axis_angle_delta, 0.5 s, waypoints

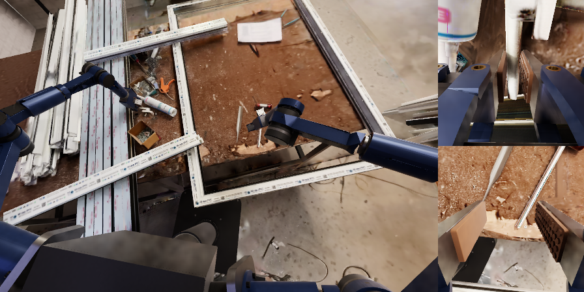R 504 -244 188, 30 15 -94, 43 -90 -1, 48. L 643 451 26, 21 15 -97, -98 2 -21, 13. Camera 142 -175 874, 34 12 -93, 14 -99 -7

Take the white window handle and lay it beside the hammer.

right position: 0.0 0.0 -0.1; rotation: -0.22 0.30 -0.93 0.3; gripper: 4.9
left position: -0.4 -1.9 1.8; rotation: -0.07 0.15 0.99 0.3; gripper: 0.0
